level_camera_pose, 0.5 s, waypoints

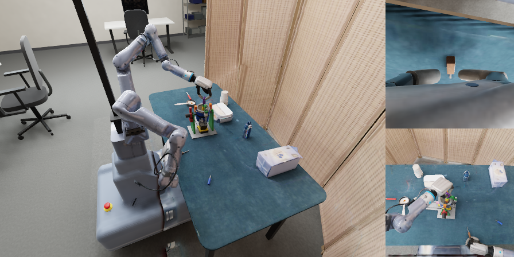R -102 839 758, 48 82 31, -53 -1 85, 24, tips -8 109 109, -24 132 133, -28 82 82, -48 88 81, -64 89 70. L 67 603 996, -2 97 -24, 95 -5 -29, 9, tips -18 111 98, -2 122 132, 8 89 66, 27 85 67, 45 85 61. Camera 873, -1 65 76, 100 1 0
R474710440548582531447499585024t500500500i500500500m500500500r500500500l500500500 L517651499498597476595495471009t500500500i500500500m500500500r500500500l500500500

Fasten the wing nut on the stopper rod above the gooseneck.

R474710440548582531447499585030t500500499i500499500 L516651499489597480579496439000t500500501
